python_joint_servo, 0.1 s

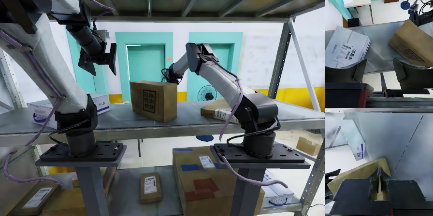R joints 21 153 130 -41 -52 27, 461 102 47, -3 83 -55, 11 -55 -83, 3. L joints 15 52 51 -36 14 10, 275 269 221, 82 -3 -58, -3 -100 1, 87. Camera -308 3 241, 95 3 -30, 3 -100 -1
right.servo_j([0.367, 2.666, 2.278, -0.720, -0.903, 0.471])
right.gripper.move(0.003)
left.servo_j([0.266, 0.907, 0.892, -0.622, 0.247, 0.168])
left.gripper.move(0.087)

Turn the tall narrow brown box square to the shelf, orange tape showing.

right.servo_j([0.411, 2.683, 2.279, -0.736, -0.912, 0.539])
right.gripper.move(0.002)
